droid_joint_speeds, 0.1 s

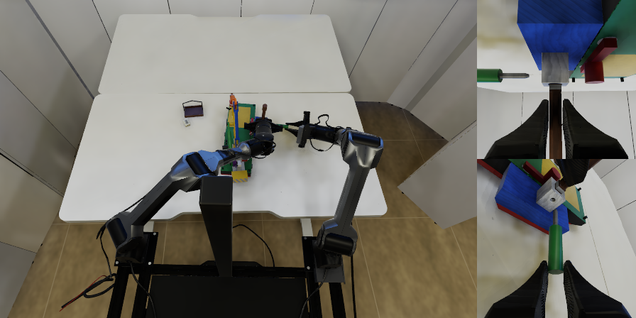R joints -14 138 -78 -88 -59 -13, 491 -220 51, 48 78 -40, 70 -5 72, 13. L joints -55 148 -124 68 47 89, 483 -109 93, 85 -3 -53, 4 100 0, 12. Camera -198 -17 968, 50 0 -87, 3 -100 2

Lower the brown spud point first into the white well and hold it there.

[0.04, -0.02, 0.02, 0.03, 0.02, -0.01, 1.00, 0.00, 0.00, 0.00, 0.00, 0.00, 0.00, 0.91]
